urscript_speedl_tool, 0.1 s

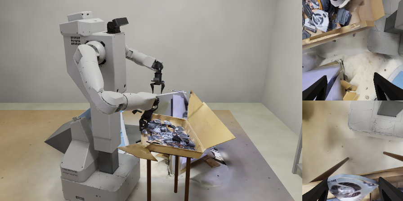R -62 809 1667, -38 92 -6, 17 13 98, 67. L 48 678 2048, -7 91 -40, -99 0 17, 63. Camera 914, 0 34 94, 100 0 0

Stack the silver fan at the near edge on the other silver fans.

speedl(in_tool([-0.010, 0.064, -0.089, 0.03, -0.13, 0.70]), a=5) # right
rq_move(97) # right
speedl(in_tool([0.000, 0.000, 0.000, 0.00, 0.00, 0.00]), a=5) # left
rq_move(73) # left
